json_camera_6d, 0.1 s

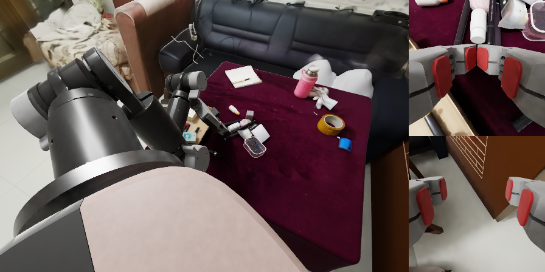R 678 566 490, 64 10 76, 52 67 -53, 106. L 96 -32 972, 47 33 82, 45 71 -54, 12. Base. Head 58 52. Camera 776, 0 -61 -79
{"right": {"position": [0.678, 0.566, 0.490], "rotation": [0.560, -0.738, -0.376, 0.522, 0.667, -0.531], "gripper": 0.106}, "left": {"position": [0.096, -0.032, 0.972], "rotation": [0.757, -0.626, -0.189, 0.450, 0.708, -0.545], "gripper": 0.012}, "base": [0.000, 0.000, 0.000], "head": [1.012, 0.905]}

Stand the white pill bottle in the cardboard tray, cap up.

{"right": {"position": [0.678, 0.566, 0.490], "rotation": [0.559, -0.739, -0.376, 0.522, 0.666, -0.533], "gripper": 0.106}, "left": {"position": [0.096, -0.031, 0.973], "rotation": [0.756, -0.627, -0.188, 0.451, 0.707, -0.545], "gripper": 0.012}, "base": [0.000, 0.000, 0.000], "head": [1.011, 0.906]}
